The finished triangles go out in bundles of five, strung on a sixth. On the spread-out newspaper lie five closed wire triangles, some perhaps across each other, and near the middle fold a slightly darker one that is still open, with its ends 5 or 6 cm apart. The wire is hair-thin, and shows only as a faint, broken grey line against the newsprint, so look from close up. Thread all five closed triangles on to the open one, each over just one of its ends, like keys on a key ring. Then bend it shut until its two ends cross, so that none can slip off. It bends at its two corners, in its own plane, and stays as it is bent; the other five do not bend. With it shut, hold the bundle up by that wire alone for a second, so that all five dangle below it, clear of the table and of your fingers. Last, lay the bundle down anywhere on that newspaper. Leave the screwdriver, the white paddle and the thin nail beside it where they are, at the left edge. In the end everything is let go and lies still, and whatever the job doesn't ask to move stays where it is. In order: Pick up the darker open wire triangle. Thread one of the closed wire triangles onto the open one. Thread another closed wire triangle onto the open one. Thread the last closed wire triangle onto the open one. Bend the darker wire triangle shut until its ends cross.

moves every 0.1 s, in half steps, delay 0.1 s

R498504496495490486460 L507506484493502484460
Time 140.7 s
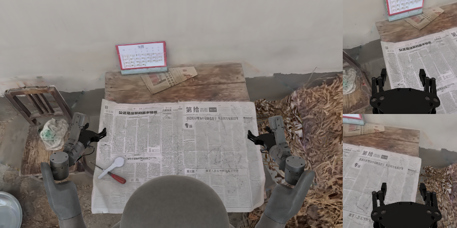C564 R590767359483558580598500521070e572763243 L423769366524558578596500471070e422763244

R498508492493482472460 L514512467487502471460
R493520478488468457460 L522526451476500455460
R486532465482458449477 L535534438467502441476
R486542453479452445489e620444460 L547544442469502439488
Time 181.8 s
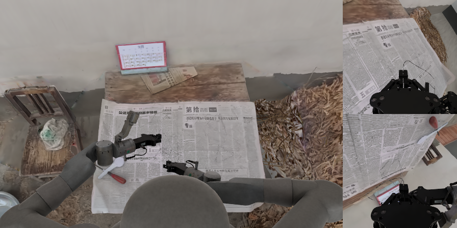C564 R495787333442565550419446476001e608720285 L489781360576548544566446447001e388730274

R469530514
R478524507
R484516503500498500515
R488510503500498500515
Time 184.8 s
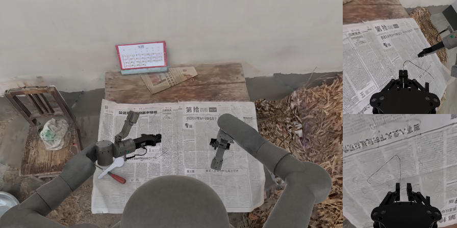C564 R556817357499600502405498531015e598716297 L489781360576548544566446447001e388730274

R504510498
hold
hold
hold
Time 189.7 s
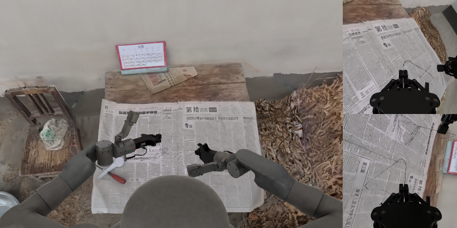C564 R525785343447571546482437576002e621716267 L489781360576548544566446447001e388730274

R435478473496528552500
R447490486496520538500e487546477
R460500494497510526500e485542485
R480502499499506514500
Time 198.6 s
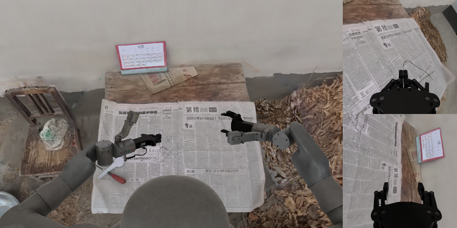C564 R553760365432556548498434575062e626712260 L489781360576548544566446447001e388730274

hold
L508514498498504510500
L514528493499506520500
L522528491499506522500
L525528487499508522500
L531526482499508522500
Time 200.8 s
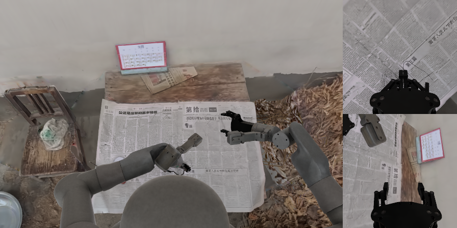C564 R553760365432556548498434575062e625712260 L515810336526595516569493428001e425740299

L525522481493512520500e560468541
L520518491495512520500
L518518489493512520500
L512510493497508512500e539480518
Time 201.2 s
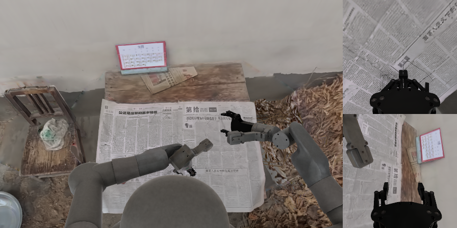C564 R553760365432556548498434575062e625712260 L520815332513599508563498423001e436736305

L508502498e513482513
L498498506
hold
hold
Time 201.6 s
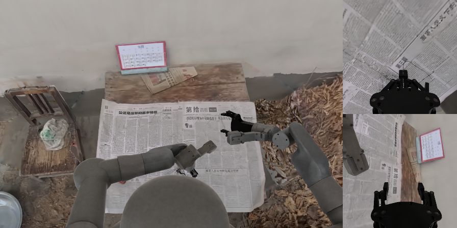C564 R553760365432556548498434575062e625712260 L521815331510599507561500421001e440734307

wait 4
L500508500
L500516500
L498518498
L498516496e503474518
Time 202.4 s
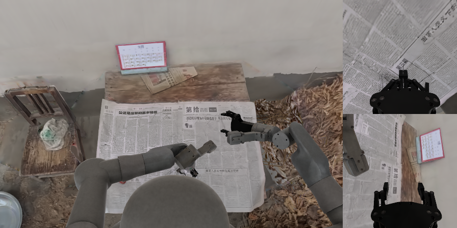C564 R553760365432556548498434575062e625712260 L521817332510599507561500421001e441734307

L498510496498500500515e503464524
L494500506502500502515
L498494506502500500512
L500494500
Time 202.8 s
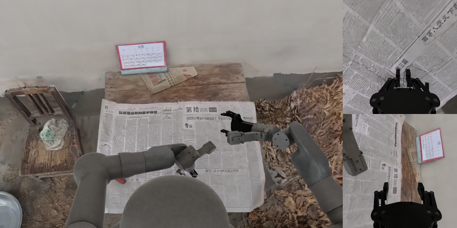C564 R553760365432556548498434575062e625712260 L521818331510599507562499421013e441729310

L498472500e497464518
L498450500e493450524
L497422512
L498408508
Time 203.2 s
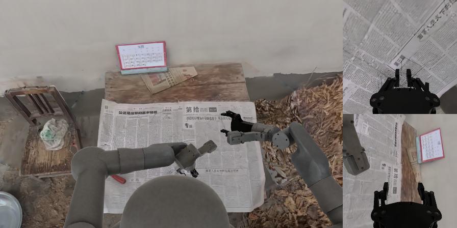C564 R553760365432556548498434575062e625712260 L521811330510599506562498421014e440723313

L500404508
L498408510
L498446508e497448514
L500482508e502470508
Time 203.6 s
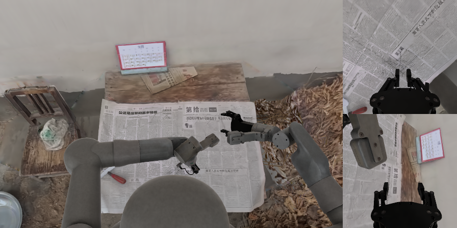C564 R553760365432556548498434575062e625712260 L521794330511599506562498421014e438714316

L496498504
hold
hold
hold
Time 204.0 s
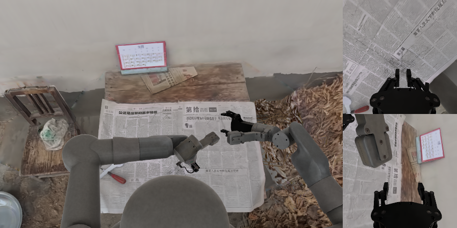C564 R553760365432556548498434575062e625712260 L521793331510599507562499421014e438711317

hold
hold
hold
hold
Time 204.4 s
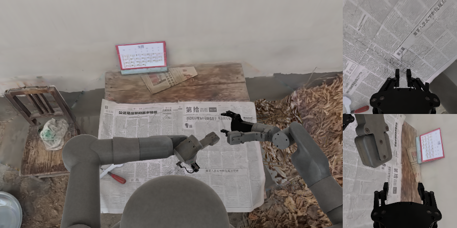C564 R553760365432556548498434575062e625712260 L521793331510599507561499421014e438711317

hold
hold
hold
hold
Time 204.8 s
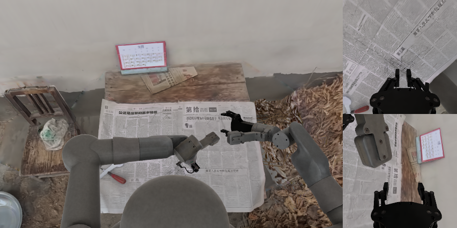C564 R553760365432556548498434575062e625712260 L521793331510599507561499421014e438711317

hold
hold
hold
hold
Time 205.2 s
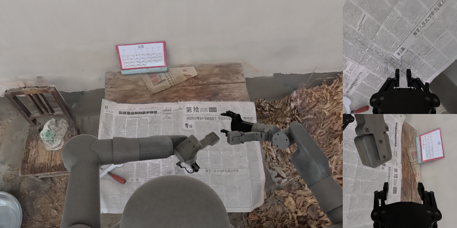C564 R553760365432556548498434575062e625712260 L521793331510599507561499421014e438711317

done
